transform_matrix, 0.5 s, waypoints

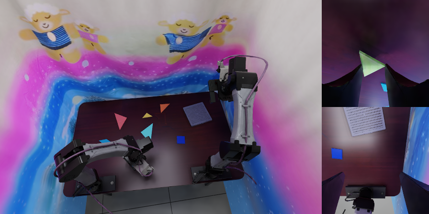R 274 -356 316, 46 0 -89, 0 -100 0, 87. L 127 119 36, 0 7 -100, -65 76 5, 34. Camera -162 -41 1000, 53 -3 -85, -10 -100 -2
right matrix: 0.890 -0.001 0.455 0.274 -0.002 -1.000 0.002 -0.356 0.455 -0.003 -0.890 0.316; gripper: 0.087
left matrix: -0.760 -0.649 -0.002 0.127 -0.648 0.758 0.070 0.119 -0.044 0.055 -0.998 0.036; gripper: 0.034

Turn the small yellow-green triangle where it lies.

right matrix: 0.890 -0.001 0.456 0.274 -0.002 -1.000 0.002 -0.356 0.456 -0.003 -0.890 0.316
left matrix: -0.113 -0.994 -0.007 0.130 -0.993 0.113 0.027 0.106 -0.026 0.010 -1.000 0.061; gripper: 0.029
